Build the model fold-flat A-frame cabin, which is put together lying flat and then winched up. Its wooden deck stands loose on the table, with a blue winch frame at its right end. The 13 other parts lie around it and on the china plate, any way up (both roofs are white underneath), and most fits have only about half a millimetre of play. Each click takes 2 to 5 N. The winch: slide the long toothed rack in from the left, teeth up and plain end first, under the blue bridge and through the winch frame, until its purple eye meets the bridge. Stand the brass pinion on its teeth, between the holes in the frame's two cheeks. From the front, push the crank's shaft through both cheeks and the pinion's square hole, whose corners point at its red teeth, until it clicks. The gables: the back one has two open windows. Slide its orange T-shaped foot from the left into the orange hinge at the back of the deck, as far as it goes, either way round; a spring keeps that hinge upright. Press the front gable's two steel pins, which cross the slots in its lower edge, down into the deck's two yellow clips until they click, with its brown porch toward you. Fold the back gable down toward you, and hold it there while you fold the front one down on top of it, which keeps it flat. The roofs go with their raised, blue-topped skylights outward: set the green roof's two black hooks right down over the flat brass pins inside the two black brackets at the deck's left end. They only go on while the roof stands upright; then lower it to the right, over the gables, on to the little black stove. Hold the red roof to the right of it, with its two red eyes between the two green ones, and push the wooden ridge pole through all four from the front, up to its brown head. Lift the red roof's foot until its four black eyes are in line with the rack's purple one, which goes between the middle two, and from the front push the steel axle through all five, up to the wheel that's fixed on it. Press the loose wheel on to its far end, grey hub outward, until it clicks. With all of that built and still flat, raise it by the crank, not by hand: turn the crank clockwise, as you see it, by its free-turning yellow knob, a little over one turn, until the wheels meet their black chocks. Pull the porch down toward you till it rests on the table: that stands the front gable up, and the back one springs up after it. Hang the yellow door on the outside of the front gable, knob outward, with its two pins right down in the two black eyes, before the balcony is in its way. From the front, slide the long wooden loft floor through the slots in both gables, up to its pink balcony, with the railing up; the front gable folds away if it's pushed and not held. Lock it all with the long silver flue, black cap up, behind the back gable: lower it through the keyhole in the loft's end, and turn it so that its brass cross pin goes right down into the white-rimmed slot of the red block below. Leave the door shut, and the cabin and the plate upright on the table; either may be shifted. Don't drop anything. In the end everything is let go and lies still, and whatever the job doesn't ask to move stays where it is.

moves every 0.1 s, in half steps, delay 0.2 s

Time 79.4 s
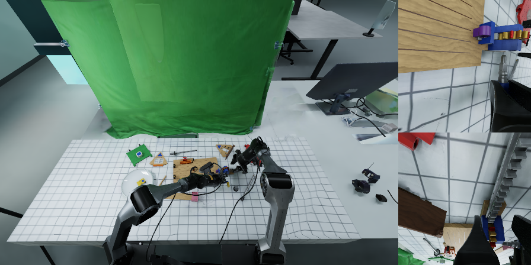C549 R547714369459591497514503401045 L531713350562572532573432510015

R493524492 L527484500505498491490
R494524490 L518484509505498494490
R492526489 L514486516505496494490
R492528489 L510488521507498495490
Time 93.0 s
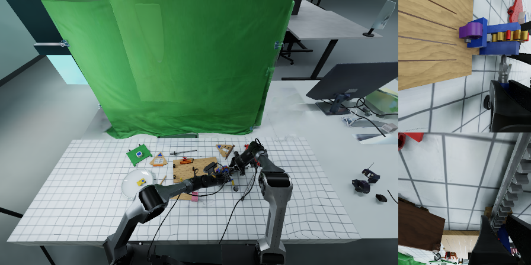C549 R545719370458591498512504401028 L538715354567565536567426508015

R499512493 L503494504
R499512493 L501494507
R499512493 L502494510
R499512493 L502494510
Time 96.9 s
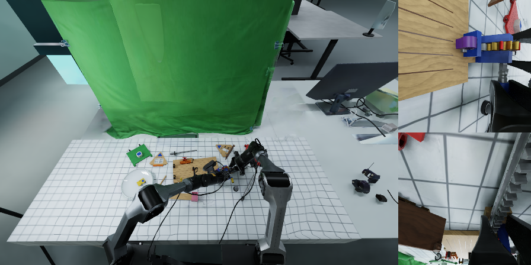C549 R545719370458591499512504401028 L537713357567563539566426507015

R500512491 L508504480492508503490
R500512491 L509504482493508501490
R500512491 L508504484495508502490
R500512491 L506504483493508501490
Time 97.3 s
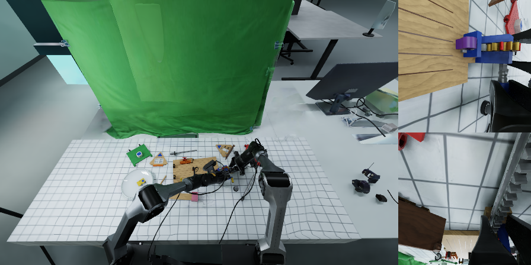C549 R545719370458591499512504401028 L537713357567564539567426508015

R500512491 L507502481493508501490
R500512491 L507502481493506501490
R500512491 L507504481493506501490
R500512491 L507502481493506501490
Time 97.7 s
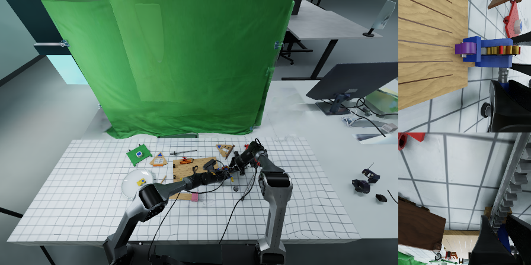C549 R545719370458591499512504401028 L537713358567564538567426507015

R500512491 L507502481495506502490
R500512491 L507504481495506502490
R500512491 L507502481496504500490
R500512491 L507502481496504500490
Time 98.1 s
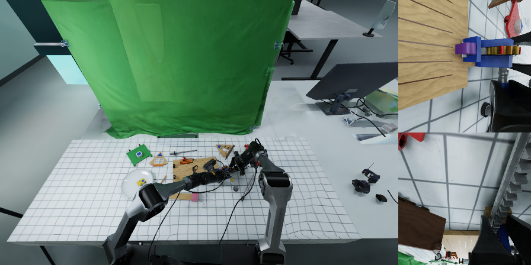C549 R545719370458591499512504401028 L537713358567564537567426508015

R500512491 L506504483497506501490
R500512491 L506504483
R500512491 L506504483
R500512491 L506502485
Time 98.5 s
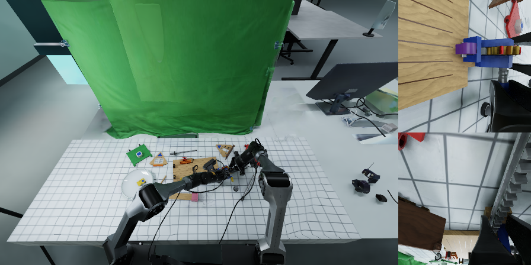C549 R545719370458591499512504401028 L537713358567564537567426508015

R500512491 L506502485
R500512491 L506502485
R500512491 L505504487
R500512491 L505504487
R500512491 L504502488
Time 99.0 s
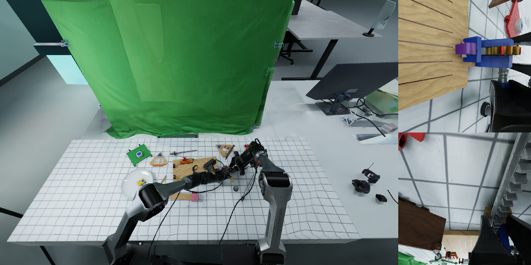C549 R545719370458591499512504401028 L537713358567564537567426508015

R500512491 L504502488
R500512491 L504504488
R500512491 L505502491
R500512491 L504502493
R500512491 L501502494
R500512491 L500502496
R500512491 L502502496
R500512491 L500502496
R500512491
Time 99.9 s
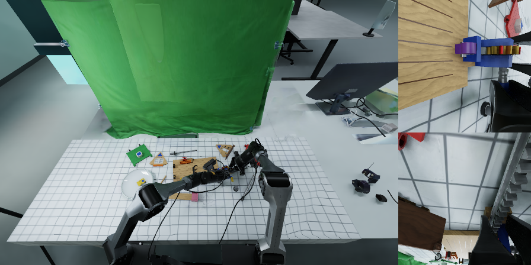C549 R545719370458591499512504401028 L537713358567564536567426508015

R500512491
R500512491 L500502500
R500512491 L500502504
R500512491 L500502509
R500512491 L499500511
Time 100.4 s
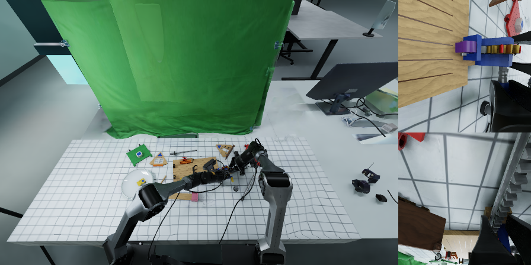C549 R545719370458591499512504401028 L537713358567565536567426508015

R500512491 L500500513
R500512491 L502500514
R500512491 L500500518
R500512491 L499500520
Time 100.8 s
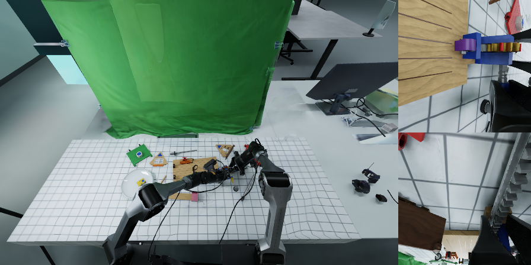C549 R545719370458591499512504401028 L537713357568565535567426508015

R500512491 L500500522
R500512491 L500502522
R500512491 L499502520
R500512491 L500500518
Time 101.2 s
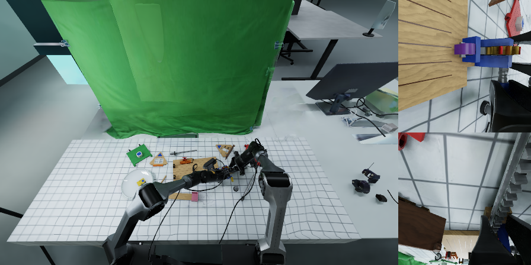C549 R545719370458591499512504401028 L537713358568565534567426508015

R500512491 L498500517
R500512491 L498500517
R500512491 L500502518
R500512491 L499500515
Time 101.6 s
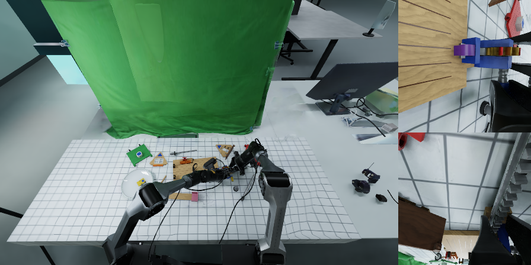C549 R545719370458591499512504401028 L537713358568565534567426508015

R500512491 L499498511
R500512491 L500498504
R500512491
R500512491
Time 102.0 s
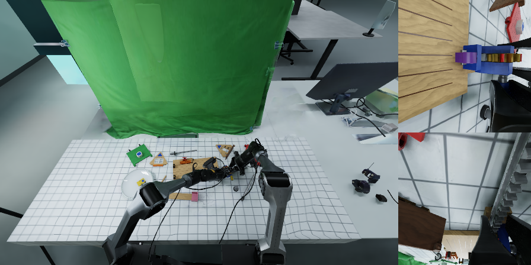C549 R545719370458591499512504401028 L537713360568565535567426508015

R500512491
R500512491
R500512491
R500512491
R500512491 L501500494
R500512491 L503500486
R500512491 L504500488
R500512491 L504498488
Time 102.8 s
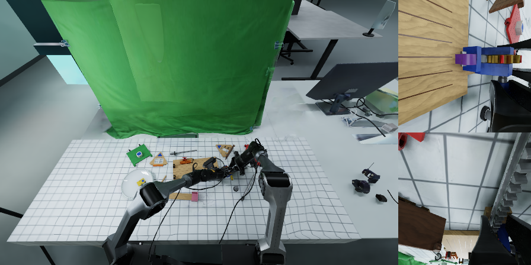C549 R545719370458591499512504401028 L537713360567565536567426508015

R500512491 L504498488
R500512491 L505500487
R500512491 L504502488
R500512491 L503502490
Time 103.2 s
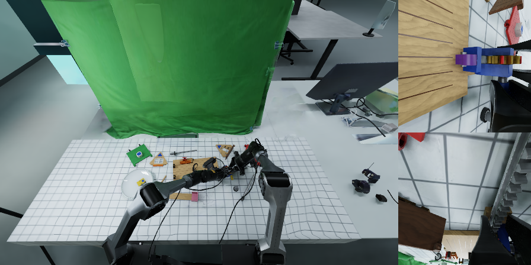C549 R545719370458591499512504401028 L537713361567564537567426508015

R500512491 L500502491
R500512491 L498502495
R500512491 L498502495
R500512491 L499500493
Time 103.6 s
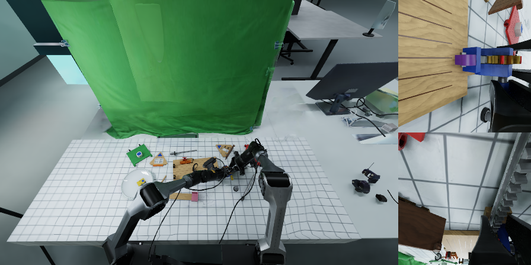C549 R545719370458591499512504401028 L537713361567564537567426507015

R500512491 L499500493
R500512491 L502500492
R500512491 L501502494
R500512491 L500500496
R500512491 L500500496
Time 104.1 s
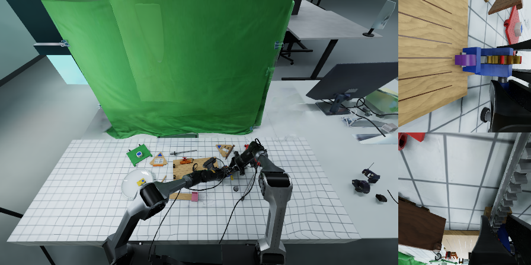C549 R545719370458591499512504401028 L537713361567564537567426508015

R500512491 L500502496
R500512491 L499502497
R500512491 L500500500
R500512491
R500512491
R500512491
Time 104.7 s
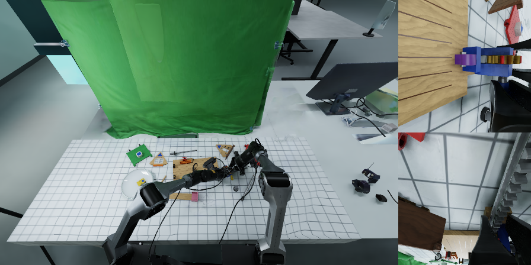C549 R545719370458591499512504401028 L537713361567564536567426508015

R500512491
R500512491
R500512491
R500512491
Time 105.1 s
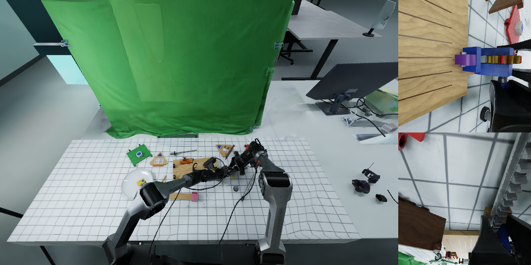C549 R545719370458591499512504401028 L537713361567565536567426508015

R500512491
R500512491
R500512491
R500512491
R500512491
R500512491
R500512491 L501502494
R500512491 L502500488
R500512491 L502502488
R500512491 L503500490
R500512491 L505502491
R500512491 L505502491
R500512491 L504504493
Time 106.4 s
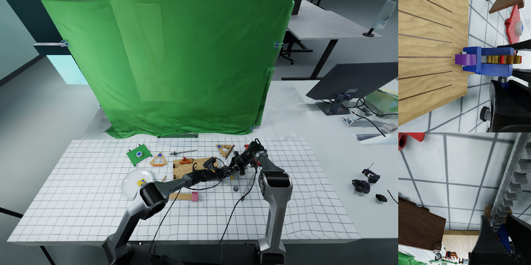C549 R545719370458591499512504401028 L537713361567565536567426509015

R500512491 L503506495
R500512491 L500504496
R500512491 L496504498
R500512491 L497504496
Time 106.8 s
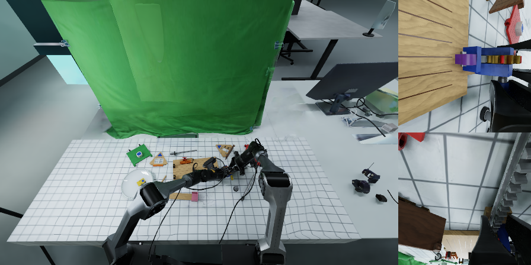C549 R545719370458591499512504401028 L537713361567565536567426508015

R500512491 L497502496
R500512491 L500502496
R500512491 L503502495
R500512491 L501502498
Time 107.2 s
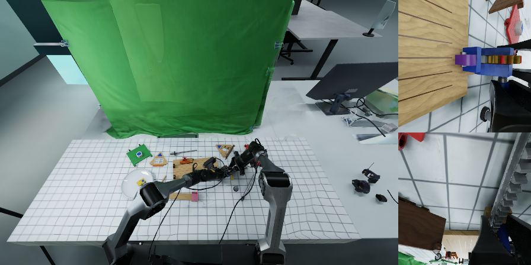C549 R545719370458591499512504401028 L537713361568564536567426508015

R500512491 L498500499
R500512491 L498502499
R500512491 L498504499
R500512491 L499504502
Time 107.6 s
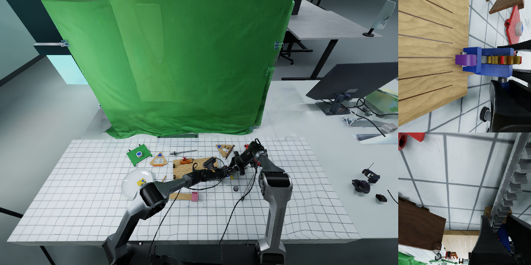C549 R545719370458591499512504401028 L537713361567565536566426509015

R500512491 L498502504
R500512491
R500512491
R500512491
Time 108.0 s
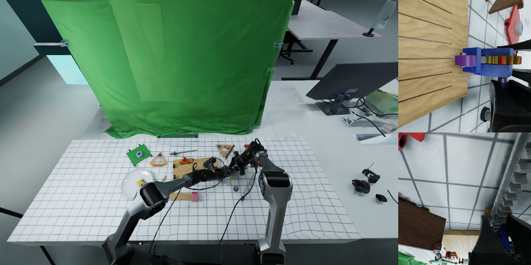C549 R545719370458591499512504401028 L537713361568565536567426508015

R500512491
R500512491
R500512491
R500512491
R500512491
R500512491
R500512491
R500512491
R500512491
R500512491
R500512491 L500502500500500500514
R500512491 L500502500500500500511
R500512491 L500502500500500500508
R500512491 L499504497
R500512491 L499504497
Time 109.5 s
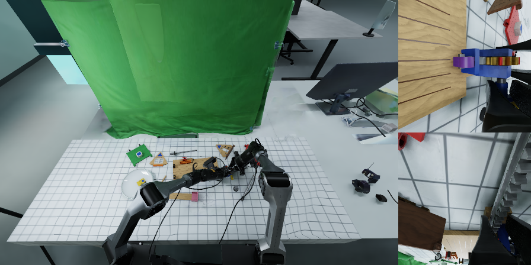C549 R545719370458591499512504401028 L537713361568564536567426507026

R500512491 L498504499
R500512491 L498504499
R500512491 L498504499
R500512491
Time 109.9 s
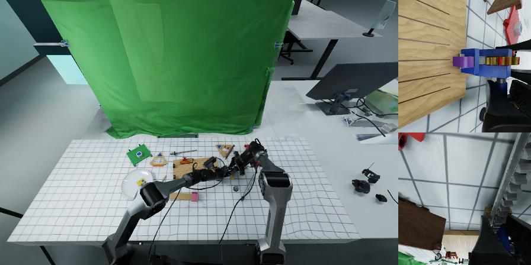C549 R545719370458591499512504401028 L537713361568564536567426507026

R500512491
R500512491
R500512491
R500512491
R500512491
R500512491
R500512491
R500512491
R500512491
R500512491
R500512491 L486486493
R500512491 L472474485499500502500
R500512491 L478472486
R500512491 L489474494
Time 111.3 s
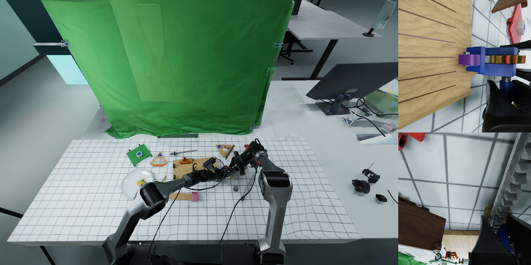C549 R545719370458591499512504401028 L536714360567565535567427508026

R500512491 L496482498
R500512491 L498486499
R500512491 L498484499
R500512491 L500484500
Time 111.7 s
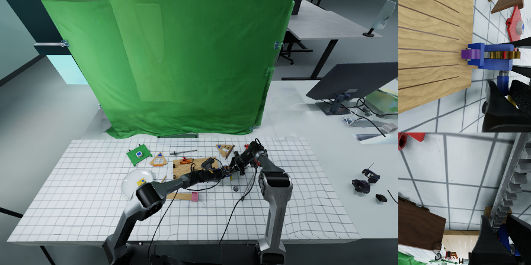C549 R545719370458591499512504401028 L534713359567566535568427509026

R500512491 L501486498
R500512491 L501492498
R500512491 L502496496
R500512491
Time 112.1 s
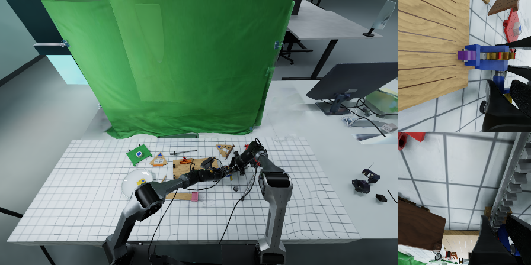C549 R545719370458591499512504401028 L534711359567565536567426508026

R500512491
R500512491
R500512491
R500512491
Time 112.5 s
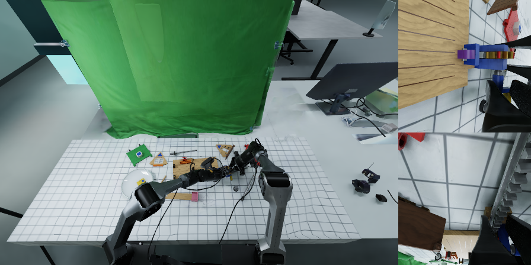C549 R545719370458591499512504401028 L534711359567565535567426508026

R500512491 L489494483515504506474
R500512491 L478488468529508513474
R500512491 L476490463543512518489
R500512491 L486494461545512517500
R500512491 L499500468547514518500
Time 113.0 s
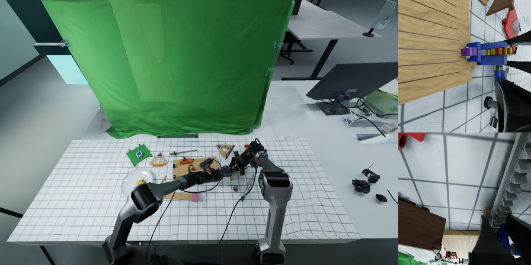C549 R545719370458591499512504401028 L531710356565565539570429501000

R500512491 L507506474548516516500
R500512491 L521510481549516514500
R500512491 L532512485547518513500
R500512491 L541520494545516512500
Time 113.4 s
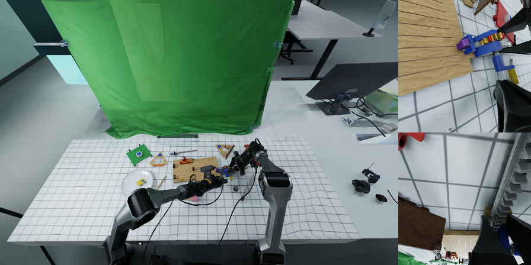C549 R545719370458591499512504401028 L530710350563561548576439478000

R500512491 L542530501541514512500
R500512491 L534526504531510509500
R500512491 L524514515522506505500
R500512491 L514508521514504503500
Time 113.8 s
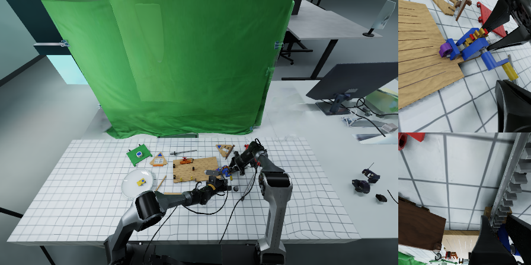C549 R545719370458591499512504401028 L535713349564553555577451459000

R500512491 L509506522511502501500
R500512491 L504506522508500502500
R500512491 L501508525
R500512491 L499508524
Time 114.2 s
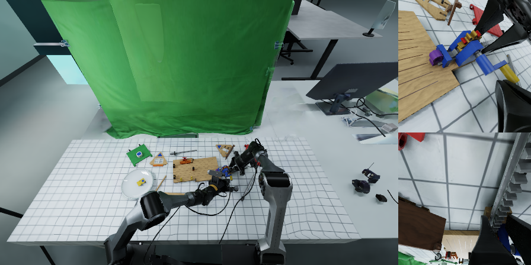C549 R545719370458591499512504401028 L538713351565551556576455452000

R500512491 L497510523
R500512491 L499510520
R500512491 L497512519
R500512491 L495510518
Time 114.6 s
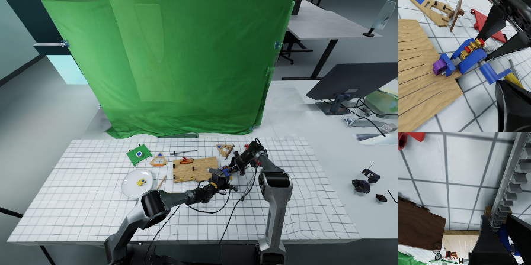C549 R545719370458591499512504401028 L538713354565549557576456452000

R500512491 L496512516
R500512491 L494512515
R500512491 L494510515
R500512491 L495510513
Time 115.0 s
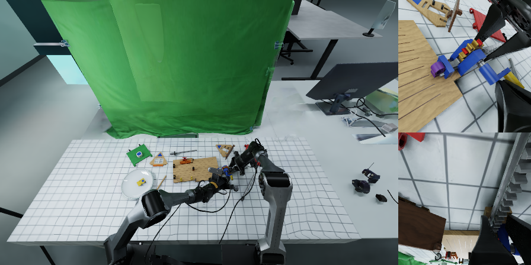C549 R545719370458591499512504401028 L539713354566550557575457451000

R500512491 L495510513
R500512491 L494510512
R500512491 L495506509
R500512491 L497502505
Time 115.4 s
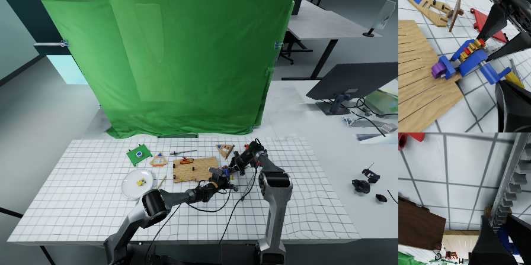C549 R545719370458591499512504401028 L539714355565550557576457451000

R500512491
R500512491
R500512491
R500512491
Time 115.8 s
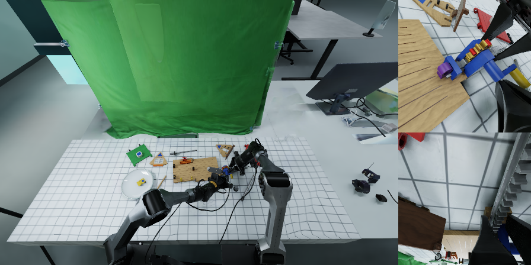C549 R545719370458591499512504401028 L538715356565550557576457452000

R503496490 L503494490
R503482490 L505490482501502498500
R505474491 L505490478
R505474491 L503490481
R505466496 L505488478
R504460500 L507486474
